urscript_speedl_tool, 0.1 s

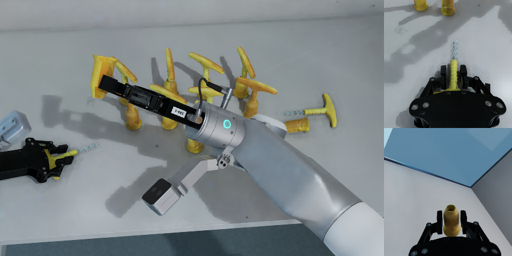R -102 515 380, -83 -55 3, 42 -67 -61, 28. L -241 857 461, 76 47 44, 50 0 -87, 20. Camera 870, 1 85 52, 100 -1 0

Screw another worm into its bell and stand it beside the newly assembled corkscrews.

speedl(in_tool([-0.007, 0.003, -0.006, -0.02, -0.03, 0.01]), a=5) # right
rq_move(255) # right
speedl(in_tool([-0.002, -0.004, 0.002, 0.00, 0.00, 0.00]), a=5) # left
rq_move(255) # left
